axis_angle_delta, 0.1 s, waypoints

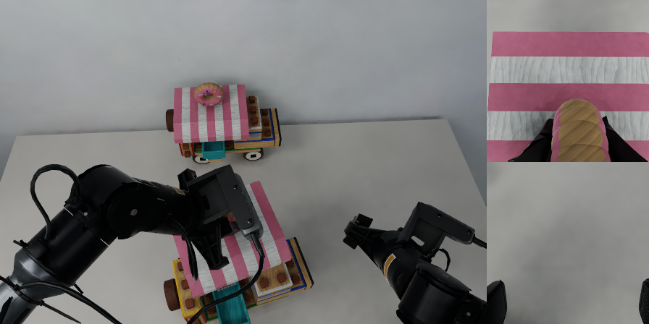R 232 -223 211, 64 -12 -76, -46 -86 -24, 78. L 239 25 280, 22 -51 -83, -95 -32 -6, 22. Camera 14 15 800, 54 -3 -84, -5 -100 0

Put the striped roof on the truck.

right position: 0.0 0.0 0.0; rotation: -0.79 0.43 -0.44 0.1; gripper: 7.9
left position: -2.6 0.2 -2.0; rotation: 0.22 0.61 -0.77 3.6; gripper: 0.0
